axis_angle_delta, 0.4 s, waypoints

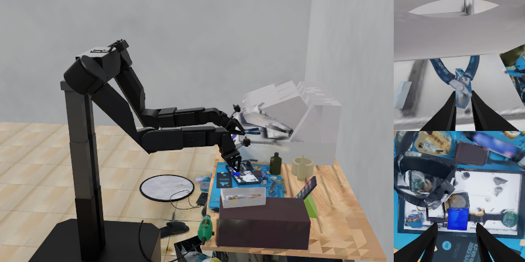R 601 -36 48, 34 14 -93, 39 -92 0, 50. L 630 190 132, 87 -3 -49, -3 -100 0, 19. Camera 625 -1760 846, -11 93 -34, 99 11 0

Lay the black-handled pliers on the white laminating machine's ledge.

right position: 0.7 0.1 -1.4; rotation: -0.03 -0.01 -1.00 1.6; gripper: 5.1
left position: -0.1 0.0 -0.2; rotation: 0.22 0.68 -0.70 0.3; gripper: 3.4
